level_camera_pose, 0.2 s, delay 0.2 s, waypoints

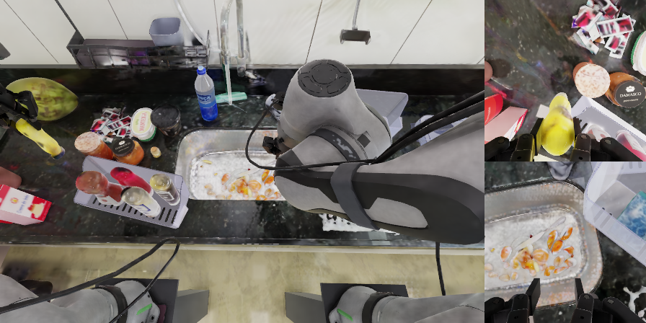R 116 553 315, 3 98 21, 98 1 -19, 44. L -549 453 347, 0 100 -2, 93 1 36, 36. Camera 863, -1 88 47, 100 1 0
R529638329503598521598501481044 L363613337500600498593501536036

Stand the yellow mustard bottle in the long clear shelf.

R529638329504598520598500481044 L377613329500600500596500528000
